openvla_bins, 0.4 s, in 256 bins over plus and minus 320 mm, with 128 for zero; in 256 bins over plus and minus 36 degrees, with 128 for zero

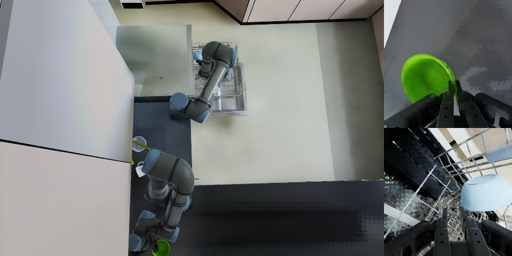R 54 -591 1993, -81 -40 44, 58 -37 73, 22. L -222 699 1378, 22 44 87, -61 -64 47, 6. Camera 2418, 0 -20 -98

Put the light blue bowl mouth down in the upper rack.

132 129 121 128 128 128 80 128 128 128 128 128 128 1
